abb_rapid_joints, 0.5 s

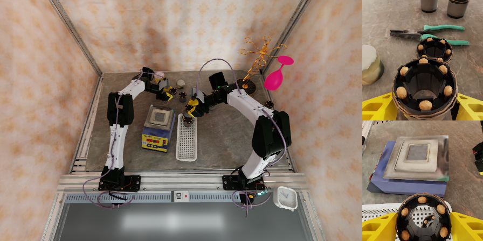R joints 20 101 79 -43 -51 -51, 327 -45 180, -1 82 -57, 99 -6 -11, 50. L joints -7 148 121 -37 58 63, 524 64 56, 7 -88 -47, -100 -6 -4, 49. Camera -115 3 852, 49 0 -87, 0 -100 0
T_ROB_R: MoveAbsJ [20.1,101.1,79.1,-42.6,-50.7,-50.6], vmax, fine, tool0;
T_ROB_R: g_MoveTo 49.7;
T_ROB_L: MoveAbsJ [-7.2,147.7,120.9,-37.4,58.1,62.8], vmax, fine, tool0;
T_ROB_L: g_MoveTo 49.4;

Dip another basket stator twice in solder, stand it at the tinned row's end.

T_ROB_R: MoveAbsJ [19.2,102.7,85.3,-44.9,-55.2,-55.6], vmax, fine, tool0;
T_ROB_R: g_MoveTo 6.8;
T_ROB_L: MoveAbsJ [-6.6,150.1,120.8,-36.4,64.9,63.1], vmax, fine, tool0;
T_ROB_L: g_MoveTo 8.0;
